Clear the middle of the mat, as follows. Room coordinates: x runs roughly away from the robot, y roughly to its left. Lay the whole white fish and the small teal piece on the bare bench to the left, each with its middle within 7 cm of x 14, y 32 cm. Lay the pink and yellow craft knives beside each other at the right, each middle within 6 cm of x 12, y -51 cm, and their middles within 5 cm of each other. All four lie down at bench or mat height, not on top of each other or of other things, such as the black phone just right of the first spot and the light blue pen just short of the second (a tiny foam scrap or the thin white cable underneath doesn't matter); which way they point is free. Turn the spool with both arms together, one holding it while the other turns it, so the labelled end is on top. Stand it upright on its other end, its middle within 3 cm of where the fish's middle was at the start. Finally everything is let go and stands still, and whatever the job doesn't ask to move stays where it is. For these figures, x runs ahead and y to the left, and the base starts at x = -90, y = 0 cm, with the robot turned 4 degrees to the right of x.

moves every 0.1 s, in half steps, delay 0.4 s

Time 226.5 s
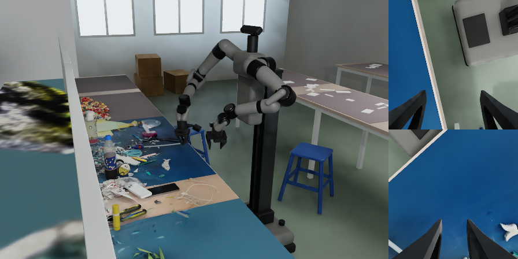C520 R485689719508600497470500404027e506605802 L528685694495595531599500515058e606599650

B518496501
B519496501
B519496501
B519496500
B519497501
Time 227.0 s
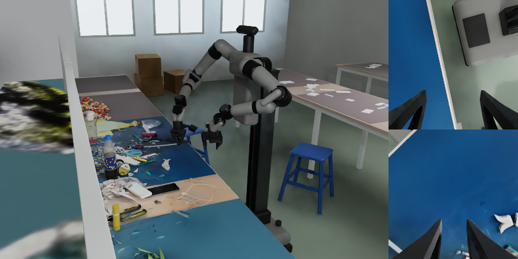C520 R479689717508600497471500404027e500605800 L522685692495595531599500516058e601599649

B518497501
B518497501
B518496501
B518496501
B519496501
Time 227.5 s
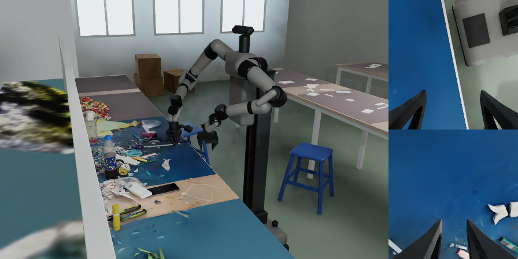C520 R472689715508600497471500404027e493605798 L516685690495595531599500516058e594599647

B519496501
B519497501
B519497501
B518497501
B518496501
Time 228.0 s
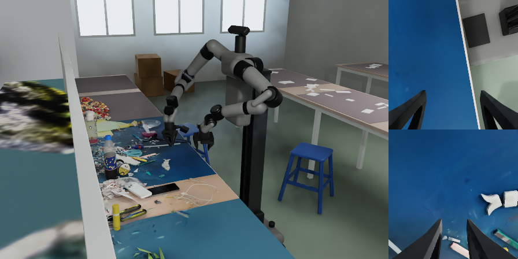C520 R466689713508600497471500404027e487605796 L510685688495595531599500516058e589599645

B518496501
B518496501
B519496501
B519497500
B519497500
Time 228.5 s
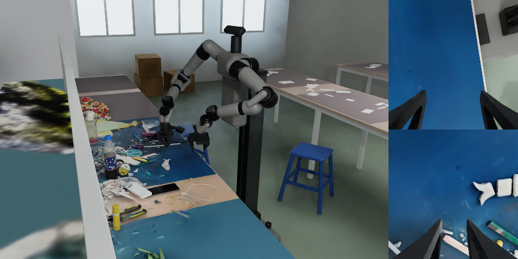C520 R461689711508600497471500404027e482605794 L505685687495595531599500516058e584599644

B518497501
B518496501
B518496501
B518496501
B519496501
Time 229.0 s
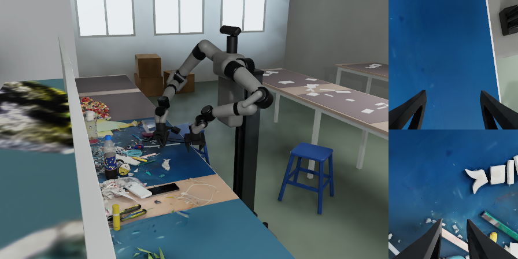C520 R455689709508600497471500404027e475605792 L499685685495595530599500516058e577599642

B519497501
B519497501
B519497501
B518496501
B518496501
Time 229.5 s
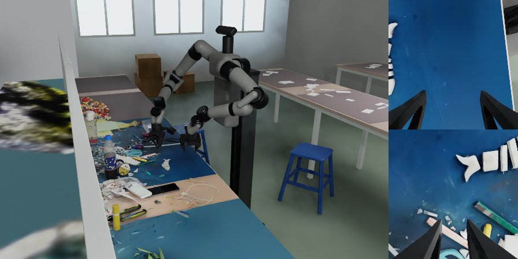C520 R449689707508600497472500404027e469605791 L493685683495595530599500516058e572599640

B518496501
B519496501
B519497501
B519497501
B518497501
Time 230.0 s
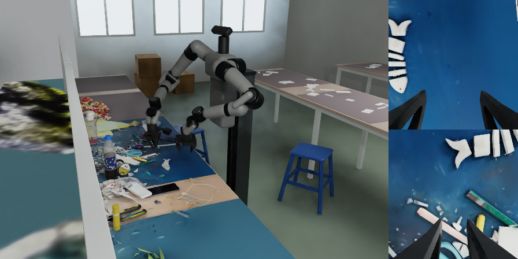C520 R443689705508600497472500404027e463605789 L487685681495595530599500517058e566599638

B518496501
B518496501
B518496501
B519496501
B519497501
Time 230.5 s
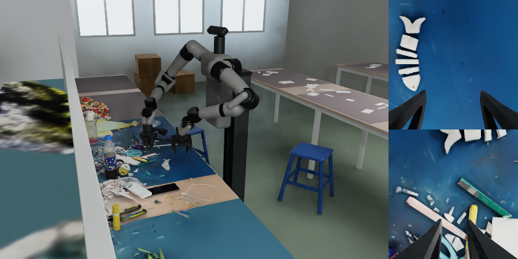C520 R438689703508600497472500404027e458605787 L482685679495595530599500517058e561599637

B519497501
B519497501
B518496501
B513497500
B508497500
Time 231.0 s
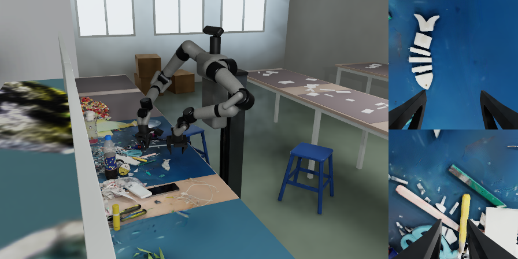C520 R432689701508600497472500404027e451605785 L476685677495595530599500517058e555599635

hold
hold
hold
hold
R496514500
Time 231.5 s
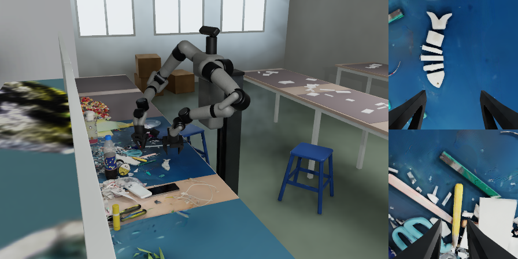C520 R427689699508600497472500404027e447606783 L471685676495595530599500517058e550599633

R495530498500502500500
R494542495499504502500
R500542491498504499500
R501538492496504498500
R499526493
R501520494
R501518494
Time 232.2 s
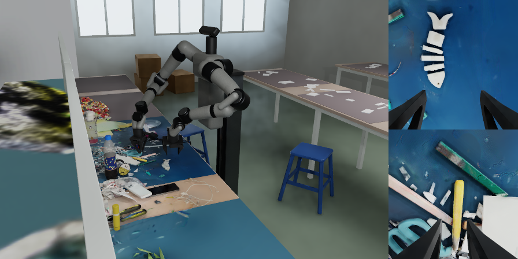C520 R425694700507600499471501404027e447607781 L471685676495595530599500517058e550599633

R502516495498502499500
R502514495
R502510495
R502510495
R502512495
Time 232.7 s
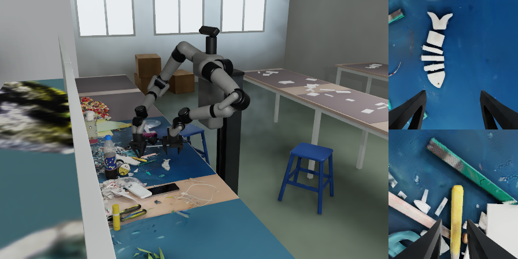C520 R424701699507600498469500405027e448611778 L471685676495595530599500517058e550599633

R502512496
R502506496498500499495
R502502496497500501495
R502500496497500501490
R503500497500500500490
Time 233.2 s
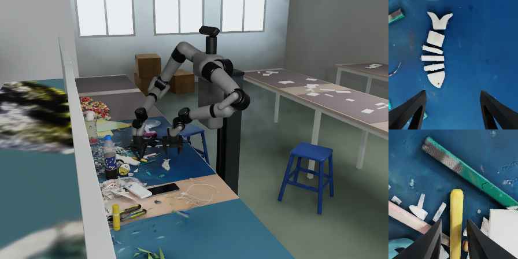C520 R424704699507600498469500405027e449612777 L471685676495595530599500517058e550599633

R503500497500500500491
R503500497498500499493
R503500497498500499494
R503500499500500500495
R503500499500500500495
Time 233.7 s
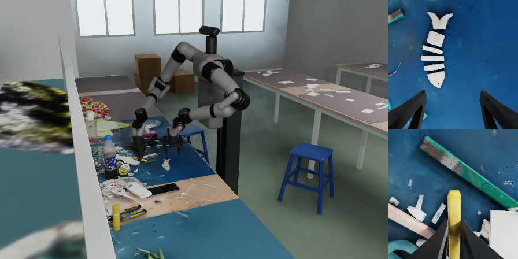C520 R424704699507600498469500405013e449613777 L471685676495595530599500517058e550599633

R503500499500500500505
hold
hold
hold
R500490500 L497500501
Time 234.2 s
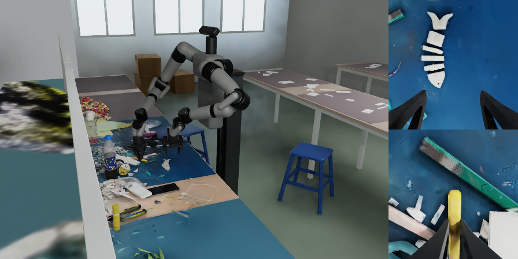C520 R424705699507600497469500405012e449613777 L471685676495595530599500517058e550599633

R498484499 L494502504
R498462499 L490506507
R497444503 L489508506
R483434527502506501500 L490510508e479502502
R465426548502512501500 L490508508499502497500e476498500
R445446587504522502500 L482504501
R433464608504528502500 L478502501
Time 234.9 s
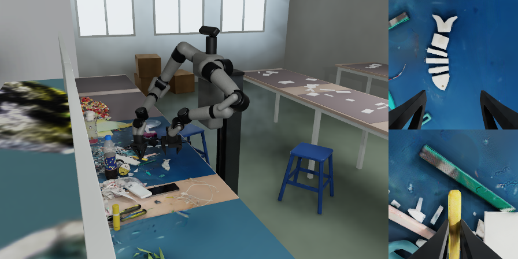C520 R426701698508600496468499405012e449612779 L469686677493595531599501517058e549601634

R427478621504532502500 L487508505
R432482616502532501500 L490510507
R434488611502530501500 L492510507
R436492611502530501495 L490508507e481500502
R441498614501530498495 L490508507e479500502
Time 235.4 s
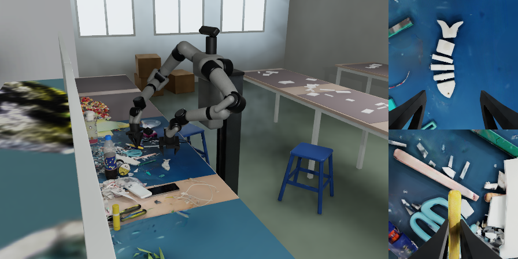C520 R418690711508600495457499410012e447603791 L466688678494595531599501516058e546603635

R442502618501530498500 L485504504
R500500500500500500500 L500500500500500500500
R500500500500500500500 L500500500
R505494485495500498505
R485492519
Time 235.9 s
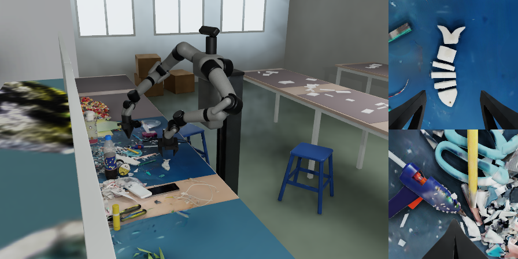C520 R400688741505600493432499426000e450595804 L464690681496595531599499515058e542605636

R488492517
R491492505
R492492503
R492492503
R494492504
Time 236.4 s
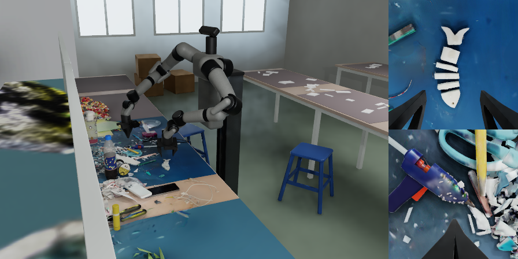C520 R399689743506600493431499428000e450595805 L463690681495595531599500516058e542606636

R504494486500498500527
R514492465500492500527
R527490437502486501517
R537488416503482499500
R537488418501484498500
R527488436500486500500
R516490459500490500500
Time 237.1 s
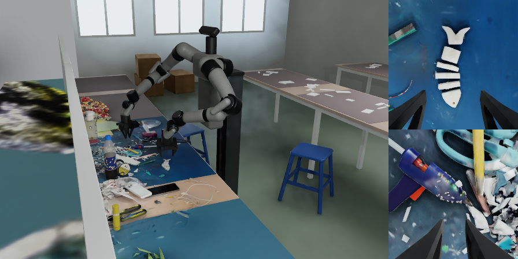C520 R399689741505600494431499427025e450595804 L463690681495595531599500516058e542606636

R512492473500494500500
R509492484
R509494491
R505494494
R505494494
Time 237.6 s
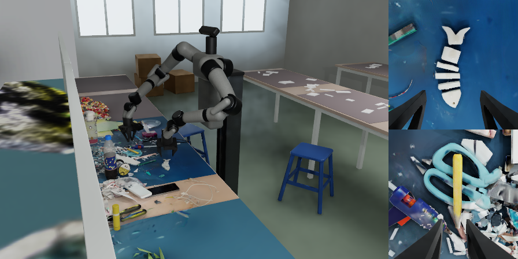C520 R405688727506600495439499421025e448599799 L463691681495595531599500516058e542606636

R505494494
R504494495
R502494495
R502496496
R503496497
R503498499
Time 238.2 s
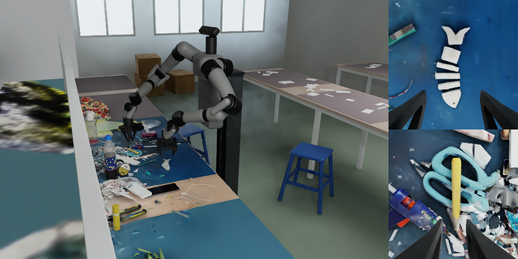C520 R406688726506600495439499421025e448599798 L463691681495595531599500516058e542606636

hold
hold
hold
hold
hold
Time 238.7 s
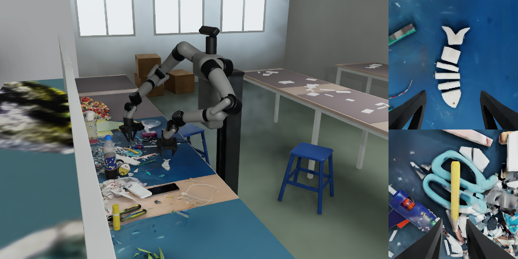C520 R406687725506600495440499420025e448599798 L463691681495595531599500516058e542606636

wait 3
R503512497
R507528494
R512542488
R517546488
R518542489498500495500
R514528489
R510522493
R505520494
R506522496
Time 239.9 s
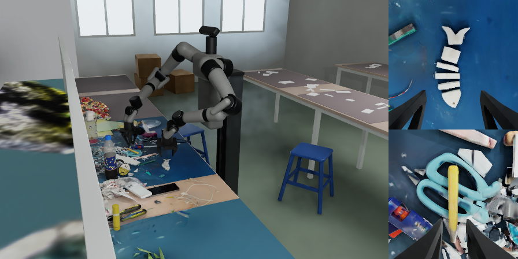C520 R407694724505600496440500420025e448603795 L463691681495595531599500516058e542606636

R507518494
R505516494
R502516495
R503514497
R503510497497500501495
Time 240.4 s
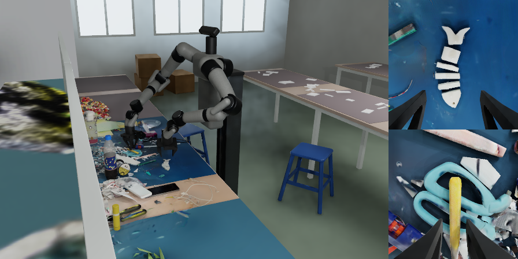C520 R409699723507600496440501420025e449606793 L463691681495595531599500516058e542606636

R502504496497500501495
R503502497498500499490
R503502497498500499490
R503502497498500499491
R503502497498500499494
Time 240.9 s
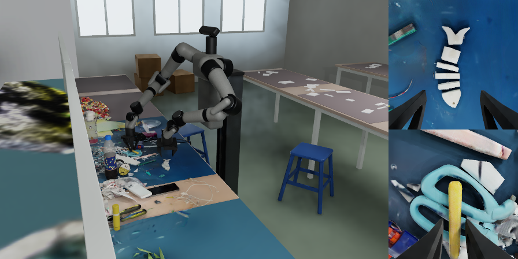C520 R409701723506600496440501420022e449607792 L463691681495595531599500516058e542606636

R503502497498500499494
R503502499498500499495
R503502499500500500505
hold
hold
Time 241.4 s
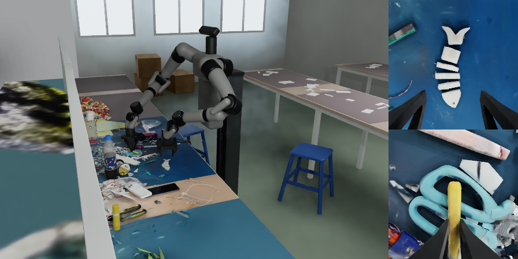C520 R409701722506600496440500420011e449607792 L463691681495595531599500516058e542606636

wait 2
R500492500
R500484500
R501462503
R499442502
R485428524500504500500
R467418544502508501500
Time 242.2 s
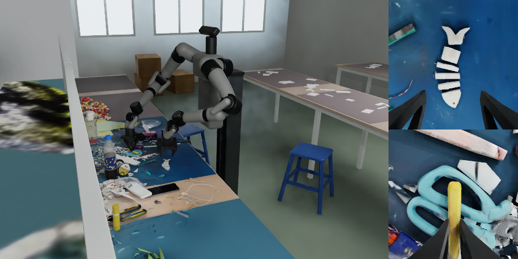C520 R409701722506600495440500420011e449607792 L463691681495595531599500516058e542606636

R448436584504516502500
R436454607503522503500
R436476620502524501500
R439484615500522500500
R439502613502522501500
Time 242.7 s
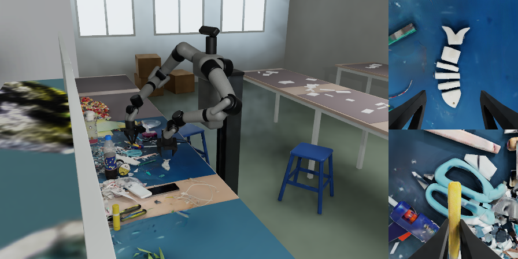C520 R408690727508600494437500423011e449600799 L463691681495595531599500516058e542606636

R448516613502522501500
R458524591500518500500
R466524568501514498500
R480518539498508499500
R488510517498504499500
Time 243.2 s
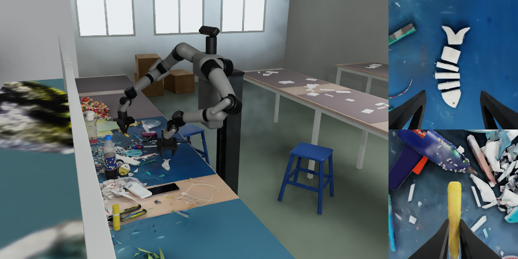C520 R391687755505600493422499437011e451593808 L463691681495595531599500516058e542606636

R491502505
R493494501
R495490496
R497490497
R497490497
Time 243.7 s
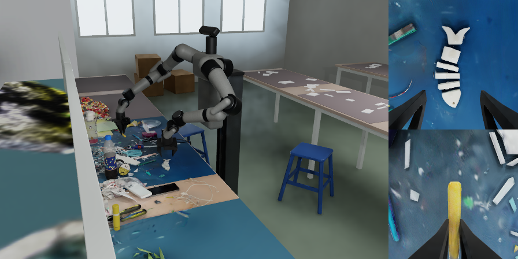C520 R385693769505600493416500446011e452595808 L463691681495595531599500516058e542606636

R496490498
R496490498
R496492498
R498494499
R500496500
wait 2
R498496499
hold
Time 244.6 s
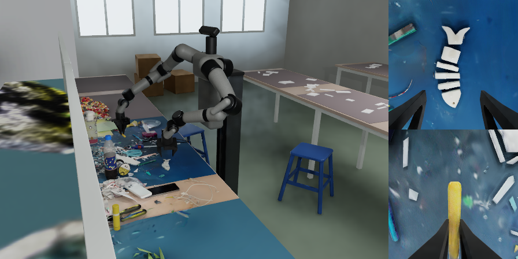C520 R385693769505600493416500446011e451596808 L463691681495595531599500516058e542606636

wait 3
R503512503 L496514505
R506526507 L494530508
R506534507497500501500 L493540515501500503500
R509540509 L495540520
R507536508 L494536517
R501522503 L494522513
R498514499 L495518511
R498512499 L498518508
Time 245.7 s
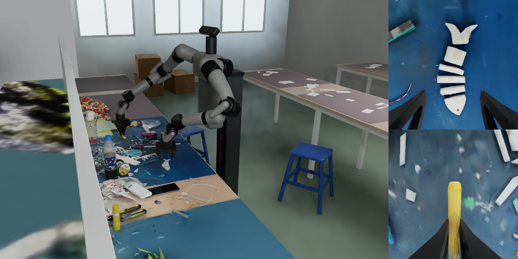C520 R385697770505600493417500445011e452598807 L461697681495595530599500516058e540610638

R502514501 L501516507
R502514501 L499514506
R500510500 L498508505
R498510499 L500508504
R498512499 L498510504
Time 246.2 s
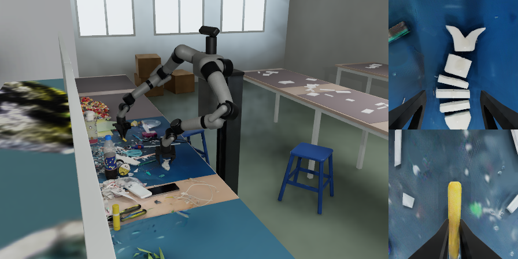C520 R385701771505600493417500445011e452601805 L460703683495595530599500516058e539614641

R500512500 L499512502
R502510501499500502516 L500506504500500500495
R500504500499500502516 L501506503499500502495
R499502502499502502510 L499504502499498502490
L503502503501498503490
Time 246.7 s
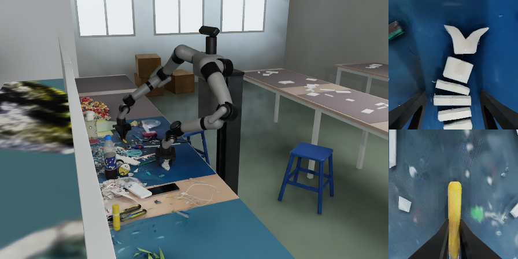C520 R385704771505600493417500445011e452602804 L460705683495595530599500516059e538616642

L501500503501498503490
L507500503501498503490
L505498503500498500490
L502500501500498500490e497504503
L498498499499498502490
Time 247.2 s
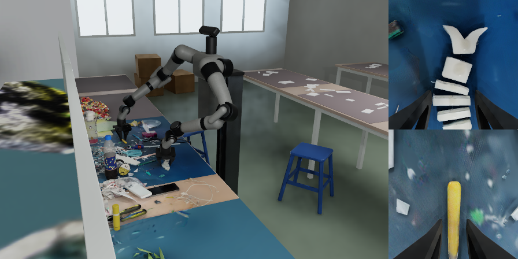C520 R385704771504600492417499444026e452603804 L460706683495595530599500516045e538616642

L500498500499500502495
L501500498499500502495
L501500498500500500495
L498498499500500500505
hold
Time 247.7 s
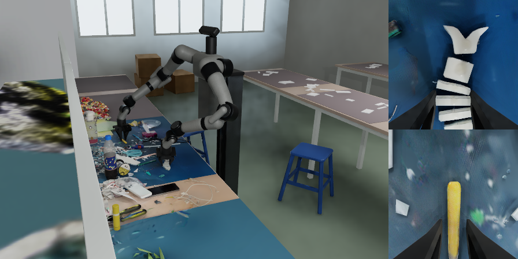C520 R385705771504600492417499444026e452603804 L461706684495595530599500516036e539616642

hold
R500490500 L500492500
R500484500 L500484500
R497460501 L500462500
R501442498 L503446497
R515432483501484498500 L506434472500490500500
R521428468502470501500 L511430452501480498500
R538446447500456500500 L515450410497464497500
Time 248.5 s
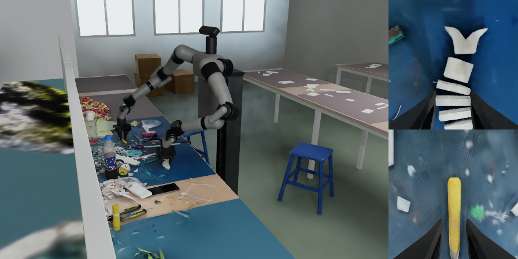C520 R385704771503600492416499446026e452602805 L460704684494595531599501516036e539616642

R548466438501448498500 L518468389497454497500
R554478435503446499500 L525482384497450497500
R552482434502446501500 L532490391500450496500
R551484431499444502500 L527494392502450496500
R551486431500446500500 L525496388502452496500e511446485
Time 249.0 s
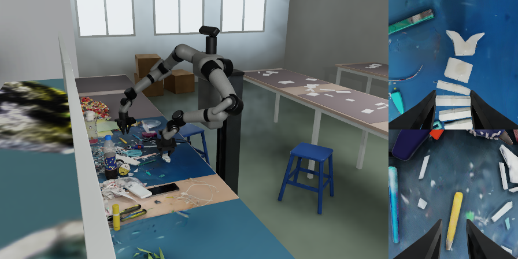C520 R392691764506600493430499429026e453593811 L460689673487595529594502534036e544605636

R552490429502446501500 L526502386500450496500e508454488
R551490427501444503500 L525500384499450497500
R553490427500444500500 L515494386498450499500
R552492429500446500500 L520498384499450497500
R548494428501446503500 L521500391501452498500
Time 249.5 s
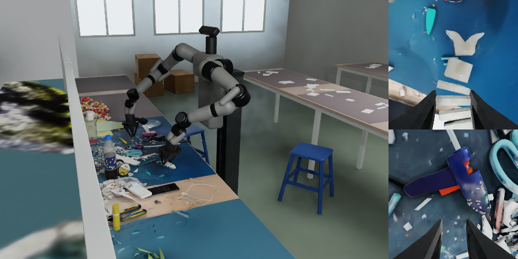C520 R406689748508600497469500405026e452594808 L466687645477595522570500572036e550593631

R550496428501446503500 L521498386501450498500
R551498427499446502500 L521498386501450498500
R548502429501446503500 L519498390501450498500
R538506445501454503500 L510498415502458501500
R530504454501464503500 L504498434502466501500
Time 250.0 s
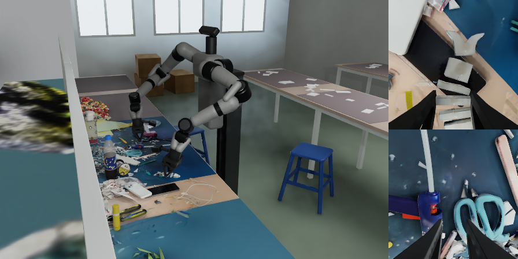C520 R420690731509600501516500401026e449599800 L469686616469595510532501595036e551589630

R516500470501476503500 L497494454501476503500
R508500482503482503500 L494492469503484503500
R499498493503490503500 L494494489504492502500
R496496498501494503500 L497494497
R491496505 L493494501
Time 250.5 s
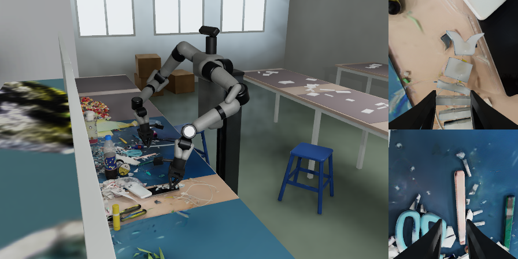C520 R432692716508600503552499414026e447605789 L475687592470595497496502600036e549592630

R491496505 L493494501
R494496504 L495494502
R494496504 L496494500
R495496502 L497494501
R496496500 L497496501
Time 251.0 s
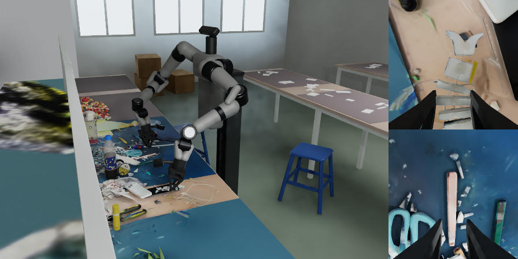C520 R434692714508600504557499418026e447606787 L475687589470595495490502600036e549593630

hold
hold
hold
hold
R500514500 L490510482
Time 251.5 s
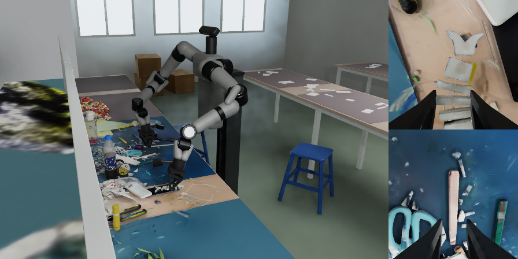C520 R433692714507600504557500418026e447606786 L474687589469595496490501599036e548594631

R501528503502502501500 L480520462
R507542499 L473534457
R511544494497504497500 L469540471
R513540495 L472540480
R511522494 L480524495
R510512493 L488520503
R508510493 L495524502
R506512496 L497528503
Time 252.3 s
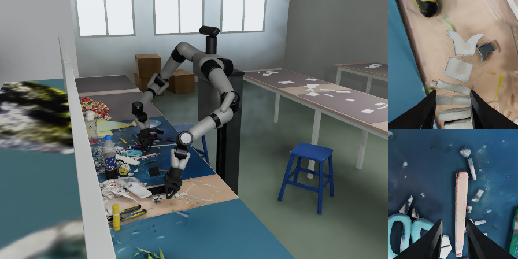C520 R432699716505600506557502418026e448609784 L471694580470595496488501599036e540602633

R508510497 L497522503
R509508495 L495516502
R507506494 L494510499
R509508495 L496510500
R506510496 L496510500
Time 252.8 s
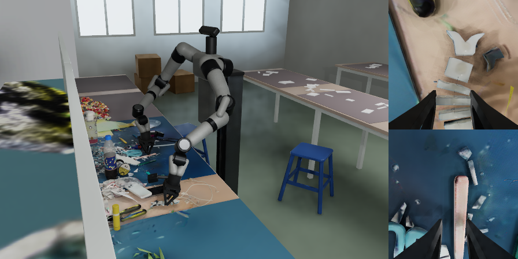C520 R432703716505600506556502417026e449612783 L470701580470595496489500599036e535606635

R509512495 L496512498
R509508495 L496508498
R509504495499502497495 L496502500499502502522
R506502496499502497495 L495496498499502502522
R506502496499502497490 L497496497499502502513
